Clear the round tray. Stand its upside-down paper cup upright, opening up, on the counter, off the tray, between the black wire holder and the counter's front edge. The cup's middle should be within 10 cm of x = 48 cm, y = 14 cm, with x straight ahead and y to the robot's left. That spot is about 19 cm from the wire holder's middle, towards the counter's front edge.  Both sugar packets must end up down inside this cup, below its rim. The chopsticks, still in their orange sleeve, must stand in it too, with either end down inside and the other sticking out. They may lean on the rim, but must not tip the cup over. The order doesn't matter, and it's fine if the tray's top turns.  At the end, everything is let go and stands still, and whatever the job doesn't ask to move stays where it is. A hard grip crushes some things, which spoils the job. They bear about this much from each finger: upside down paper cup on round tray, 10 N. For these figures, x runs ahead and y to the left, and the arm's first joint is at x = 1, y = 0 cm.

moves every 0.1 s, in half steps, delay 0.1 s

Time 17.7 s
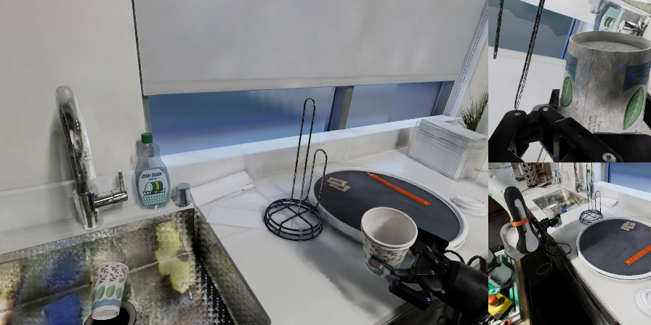C526 R569591352422491562438518424074e633479317

R488588516473508535500
R495576530487510522500
R495554528496510514500e550604587
R493534522502506510500e554580563
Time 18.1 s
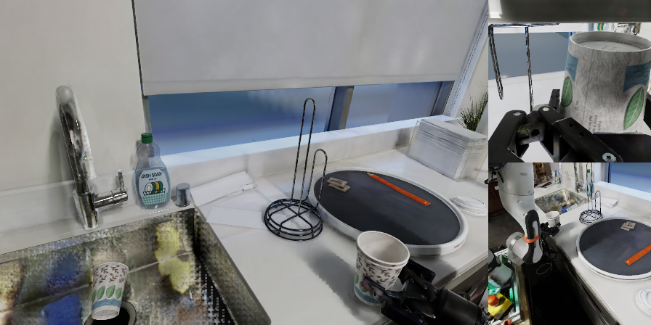C526 R568604352423491564436499423074e636493333

R497516518506506506500
R503510518506508502500
R503510518506508500500e541534525
R502510516506506498500e533530519
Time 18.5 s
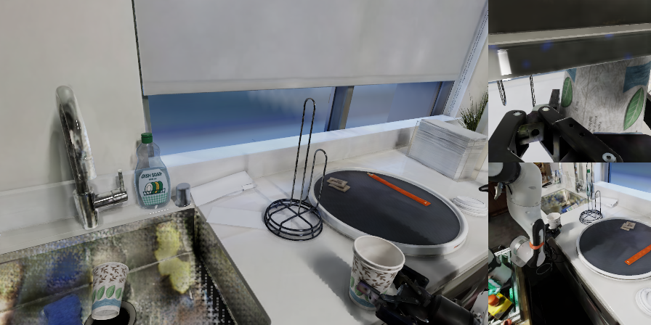C526 R568605352424488564436496423074e640499338

R502510516506506498500
R500510514506506498500
R500510514506506498500
R500510512504504498500
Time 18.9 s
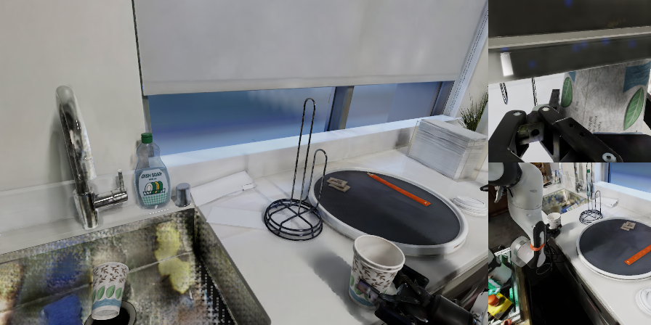C526 R568605353425487564435497424074e642500339

R500510510
R502510510
R502510506
R502510504
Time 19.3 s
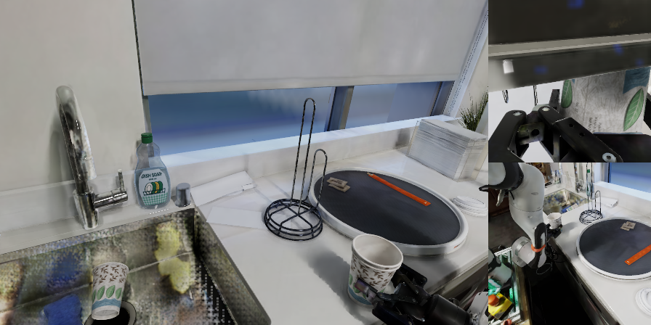C526 R567605354425486565435499424074e643502340

R502508502
R502508502
R502508502
R502506502
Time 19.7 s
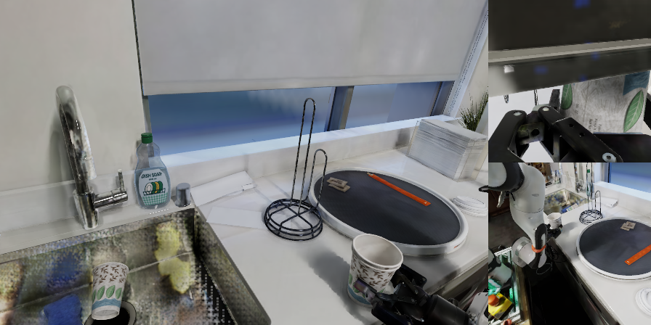C526 R567606354425487565434499425074e644503341

hold
R502492500
R500488498
R500488498
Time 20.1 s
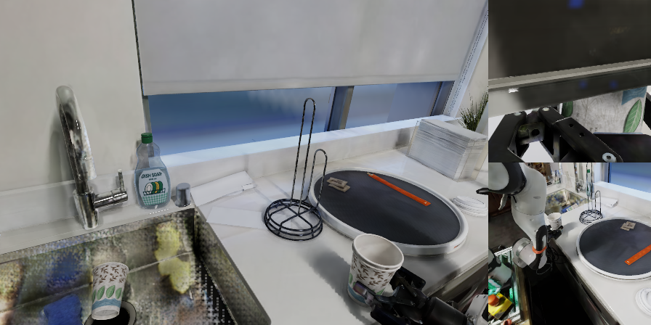C526 R568607354426488566434499425074e644504341

R500488498
R500488500502500500511
R500488500502500500511
R500488498502500500509
R500490496e528498499
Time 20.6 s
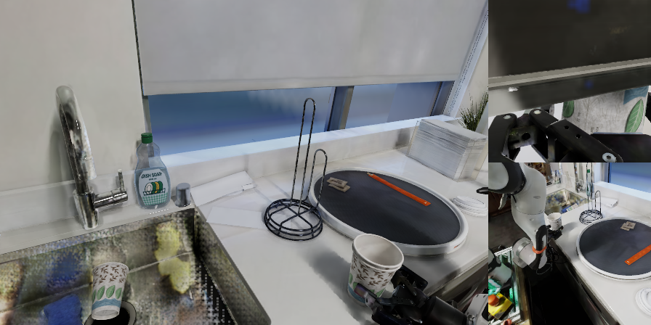C526 R568607355426487566434499425085e644504341

R504490492500498500500e536498499
R510492488500496500500
R525488479504484494500
R537482471510474490500
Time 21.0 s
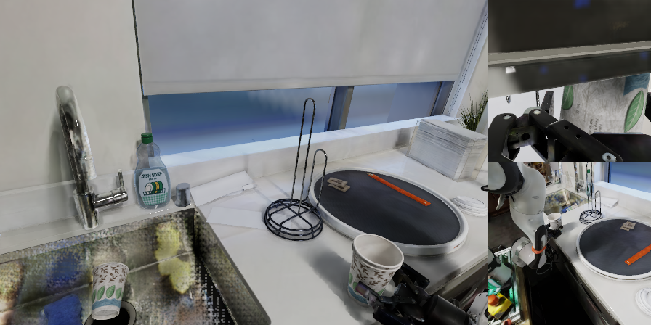C526 R568605354426486565434499425085e646502340

R549460471523458475500e540400427
R557440472537446461500e531356383
R556414488555436446500
R554394502570430436500
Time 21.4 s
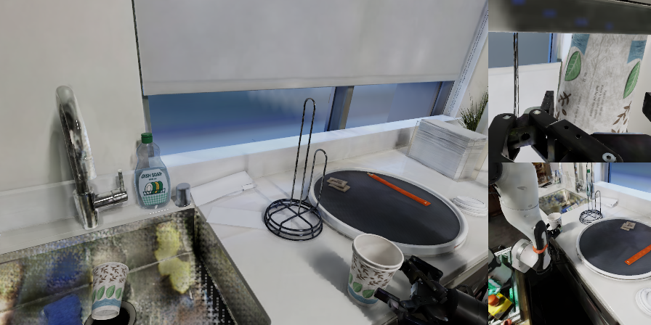C526 R575600350411489545454519413085e650489329

R551392529584438428500
R549398553594446425500
R557424592604464425500
R563452618612476427500
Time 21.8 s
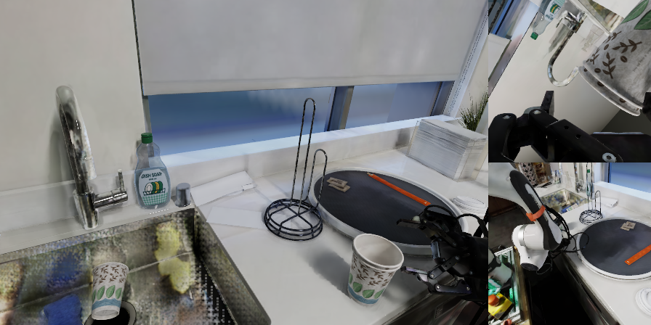C526 R581586355402504520486560421085e649471307

R564482642614480429500
R564504658614478431500
R559520674612474431500
R555530689610470429500
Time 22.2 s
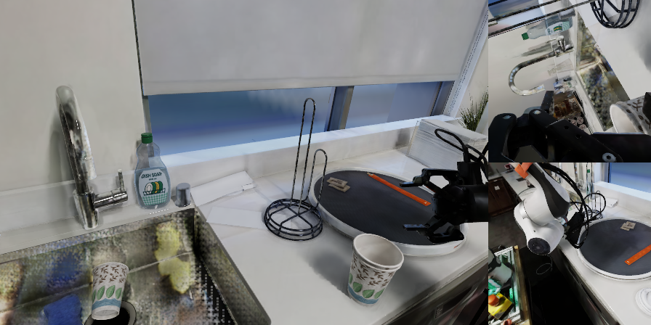C526 R590579378407529523524594476085e646465292

R550540699606466427500
R546550705604464425500
R540560711598460425477
R538570715594458425477
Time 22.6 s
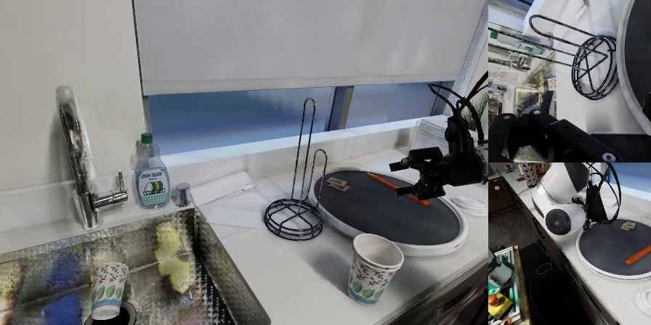C526 R597579401416545531553581526084e645466297

R534584717588456425480
R532594719584456426489
R526608701572460432500
R521616685560464438500
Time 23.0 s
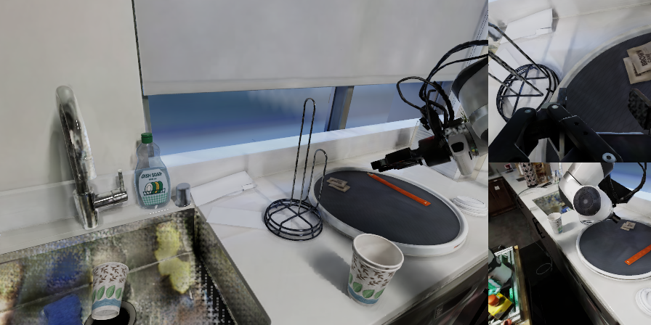C526 R601583428428557540566535567062e644473311

R516608644543474455500
R515596612527482467500
R516574574515490480500
R519554551508494486500
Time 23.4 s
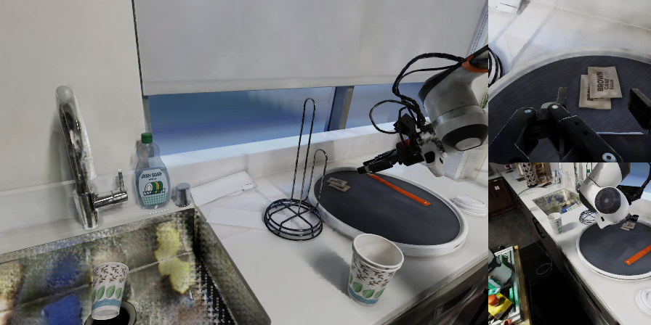C526 R601594446436562545560504580062e642483325

R519540535504498490500
R519534525500500492500
R517534522500500494500
R516536518498500494500
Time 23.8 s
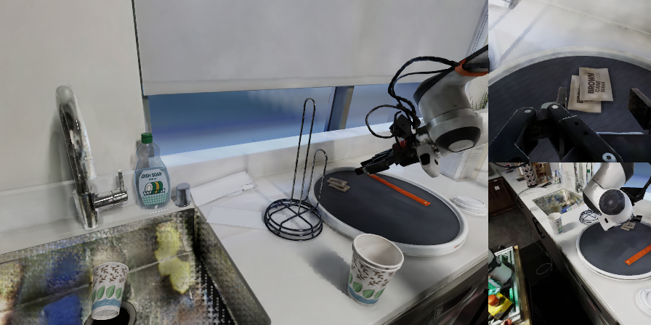C526 R601595448436562546559502580062e642485327

R514534516
R510526514
R506514510
R500502506
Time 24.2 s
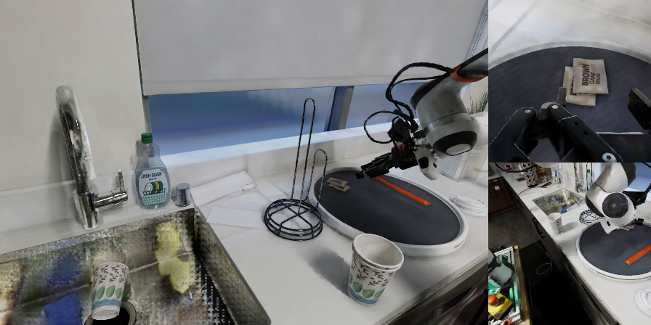C526 R603600450438564545559500581062e642488330

R498494500
R498492498
R498492496
R498494494
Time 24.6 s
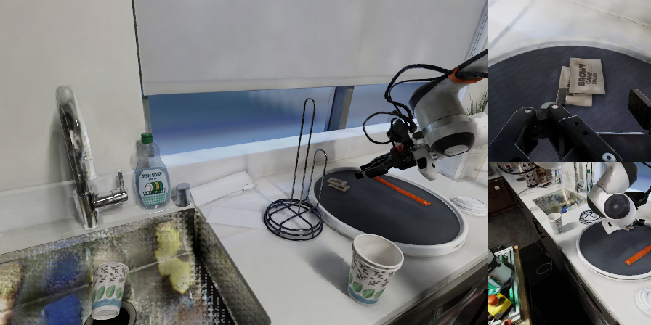C526 R603600451438564545559500581062e642489331

R498496492
R500496492
R500496492
R500496494
R500496494
R502496492
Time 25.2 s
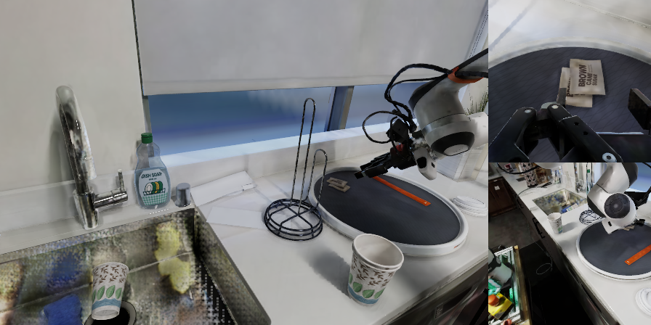C526 R603600452438564545559501580062e642489331

R502498492
R502500492
R502500494
hold
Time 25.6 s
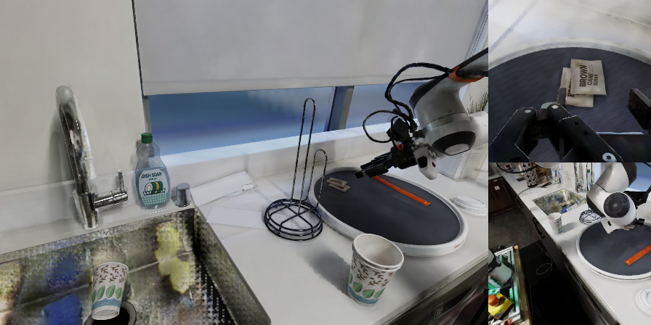C526 R603599451438564545559501580062e642488330

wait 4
R494504508
R486506514
R467516529
R447526546502498500500
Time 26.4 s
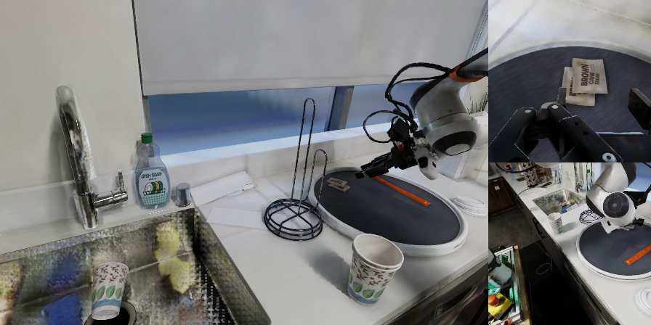C526 R602599450438564545559501580062e642488330

R438542560
R436558568
R454568561
R469572553
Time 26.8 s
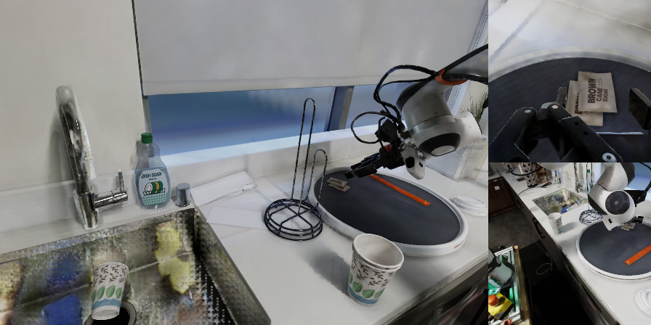C526 R595602454437564544558501581062e639492333

R485564542
R493552538
R495538532
R495526530
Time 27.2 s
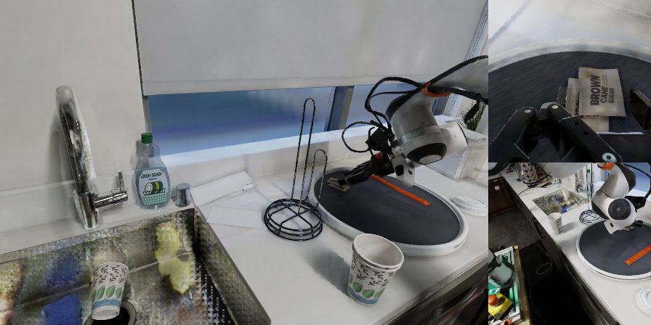C526 R593611456438565543558502581062e638498337

R493518528
R493514526
R493512524
R495512524
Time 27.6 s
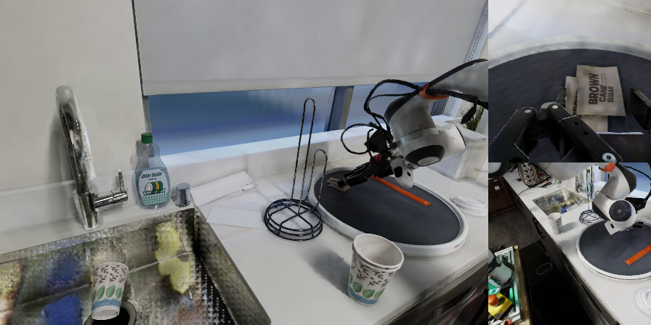C526 R593611457438565543559502581062e638500338

R495512524504500502460
R495512520504500502460
R496510516502500502460
R498506510502500502460
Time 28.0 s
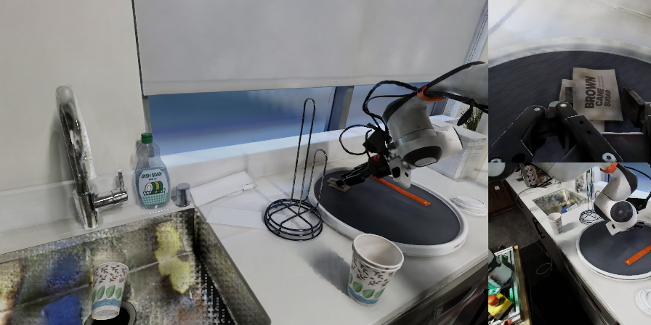C526 R592612459438565544558501581049e638501339

R498490498502500500460
R498478488500498498460
R493444464498490494460
R490410440496484488490
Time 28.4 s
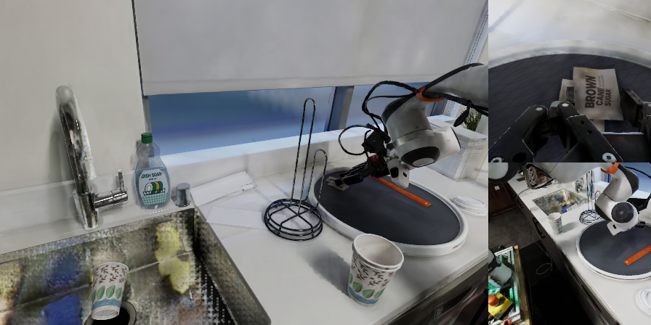C526 R592612460437564545558500581048e637501339

R483380398491474480490
R478362359485466474490
R477366317479462469490
R480378290475460465490
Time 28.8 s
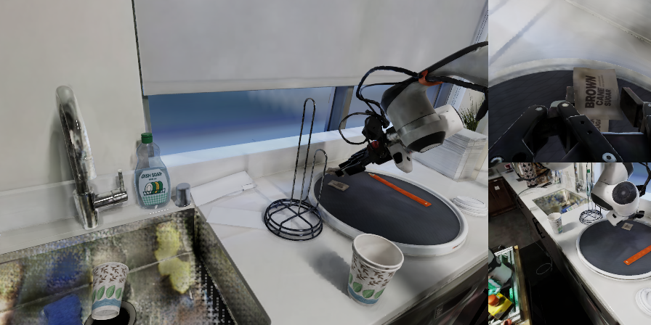C526 R587596452439571536545494589048e636491331

R486398270471462463490
R489414262469462459490
R495428258471464457490
R499436258473464453490
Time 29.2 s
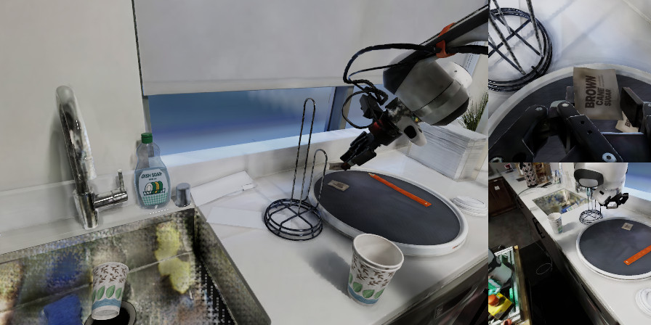C526 R580584431447582519526495596048e634477316

R501444260479466451490
R503450262483466448490
R505458262488464444490
R507462264492462442490
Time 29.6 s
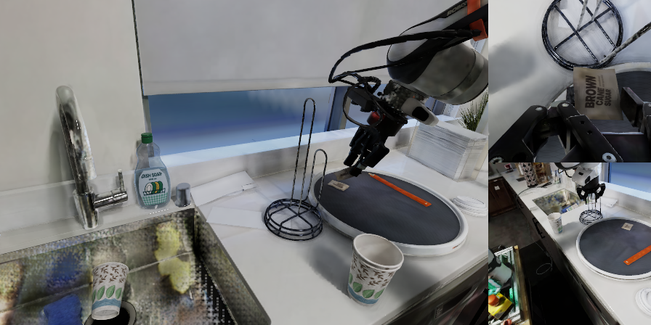C526 R574576403465594503504498600048e634468298

R509474268500460438490
R514482274508458436490
R522496293512460440490
R529506313514464444490
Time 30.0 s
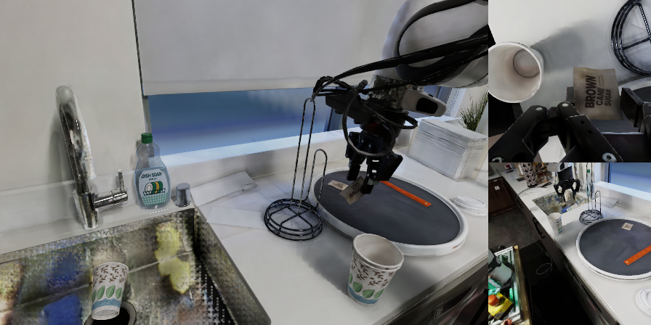C526 R566572369495600500476499597048e636463281

R542510361511476456490
R549512401509486466490
R556508444505496478490
R559504472504502484490
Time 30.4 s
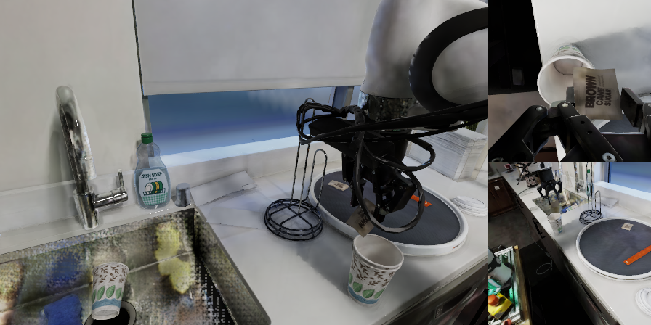C526 R564573353509599505463499593048e637462273

R558500484504506486490
R556498486504506488490
R554496486502506488490
R554498486502508488490
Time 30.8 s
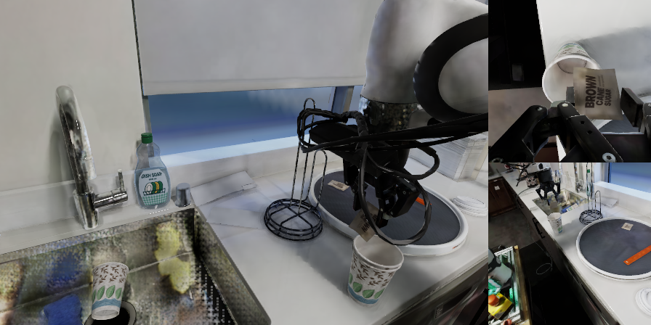C526 R565574352511599506462499592048e638462272

R546496487502506492490
R532496491502504494490
R518496493
R506498498
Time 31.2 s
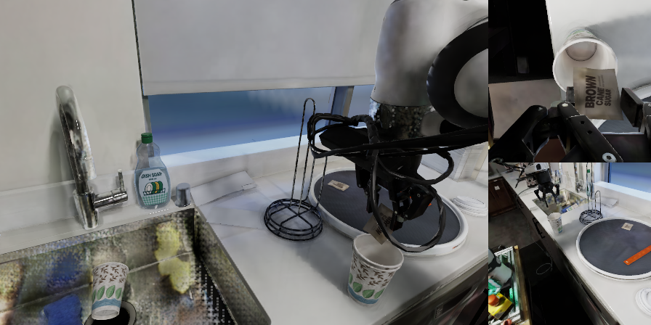C526 R571574350516599506464500593048e639462270

hold
R494502502
R494502502
R494502502
R494502502
R494502502
R494502502
R494502502
R494502502
R494502502
